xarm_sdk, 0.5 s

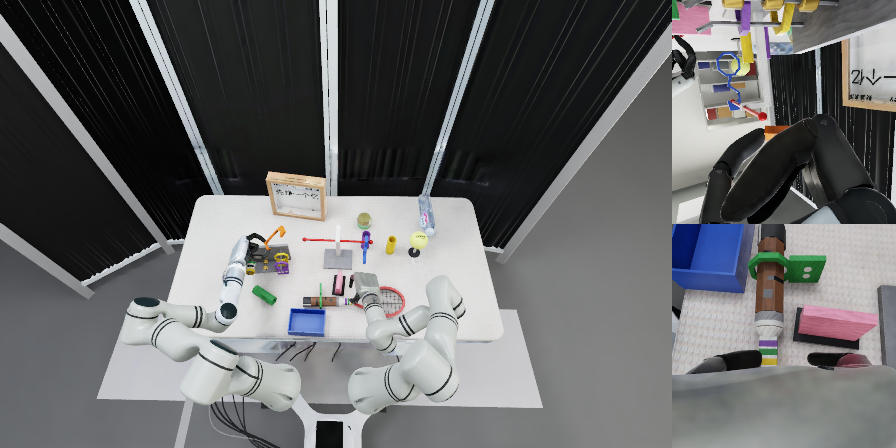R 352 -70 51, -4 61 -79, 100 6 0, 41, tips -18 93 115, -33 128 136, -29 87 77, -41 86 60, -60 81 54. L 458 225 185, 44 -88 -18, 90 44 8, 32, tips 17 93 113, 42 119 139, 36 84 80, 49 85 63, 64 81 53. Camera -173 -37 1255, 56 2 -83, 3 -100 -1
right.set_servo_cartesian([352.2, -69.8, 50.9, -179.9, -37.8, 93.4])
right.set_gripper_position(337)
right.move_thumb(-17.7, 93.0, 114.9)
right.move_index(-32.7, 127.8, 135.5)
right.move_middle(-28.6, 87.0, 77.4)
right.move_ring(-40.8, 85.8, 59.8)
right.move_little(-59.9, 81.0, 54.4)
left.set_servo_cartesian([457.7, 225.2, 184.5, 156.7, 78.7, 93.0])
left.set_gripper_position(265)
left.move_thumb(17.1, 93.3, 113.3)
left.move_index(41.8, 119.1, 138.7)
left.move_middle(35.6, 84.3, 80.5)
left.move_ring(48.5, 85.4, 63.3)
left.move_little(64.1, 81.0, 53.2)

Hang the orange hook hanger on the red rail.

right.set_servo_cartesian([352.3, -69.7, 51.1, -179.9, -37.9, 93.3])
right.set_gripper_position(388)
right.move_thumb(-17.5, 93.6, 114.1)
right.move_index(-32.7, 127.6, 135.5)
left.set_servo_cartesian([477.8, 166.4, 172.5, 148.1, 84.5, 91.7])
left.set_gripper_position(0)
left.move_index(41.8, 119.0, 138.7)
